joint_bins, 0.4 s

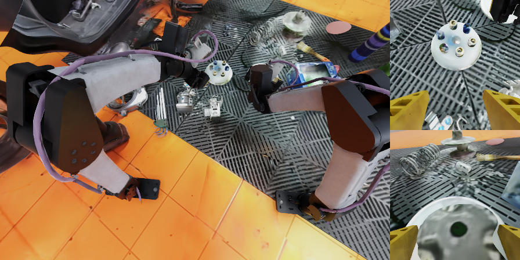R joints 25 130 67 32 46 27, 516 -200 29, 84 -40 -36, -45 -89 -6, 93. L joints -21 110 77 -18 16 18, 448 93 103, 47 -47 -74, -70 -71 0, 65. Camera 73 59 560, 29 6 -95, 8 -100 -4

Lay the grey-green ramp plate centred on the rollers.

127 120 129 120 127 128 219 128 128 128 128 128 128 178
